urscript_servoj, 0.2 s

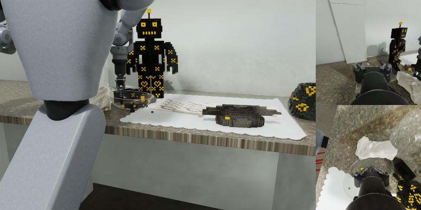R joints -122 -89 70 102 73 -32 -32, 371 3 22, -1 0 -100, 93 37 -1, 6. L joints 100 -62 -73 -135 -40 35 22, 416 330 221, 92 -26 -29, -27 -96 -1, 90. Camera -607 -448 270, 93 27 -24, 28 -96 0
servoj([-2.1331, -1.5474, 1.2213, 1.7790, 1.2741, -0.5498, -0.5583]) # right
rq_move(239) # right
servoj([1.7467, -1.0741, -1.2739, -2.3626, -0.6938, 0.6051, 0.3890]) # left
rq_move(0) # left

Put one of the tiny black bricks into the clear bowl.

servoj([-2.1355, -1.5506, 1.2235, 1.7759, 1.2675, -0.5454, -0.5600]) # right
rq_move(200) # right
